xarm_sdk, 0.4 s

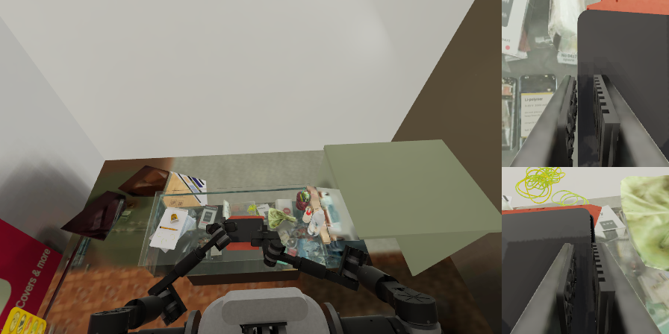R 544 -50 32, 82 4 -57, -2 -99 -10, 10. L 557 150 33, 44 -10 -89, -2 -100 10, 10. Camera -43 21 1268, 64 -2 -77, -5 -100 -2
right.set_servo_cartesian([543.9, -50.2, 31.7, -170.1, -54.8, -9.5])
right.set_gripper_position(107)
left.set_servo_cartesian([557.0, 149.9, 33.4, 173.8, -25.9, 1.6])
left.set_gripper_position(110)

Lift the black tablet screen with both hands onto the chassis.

right.set_servo_cartesian([542.9, -48.6, 29.7, -176.2, -55.1, -4.6])
right.set_gripper_position(81)
left.set_servo_cartesian([556.5, 150.5, 29.3, 177.8, -25.9, -0.2])
left.set_gripper_position(100)
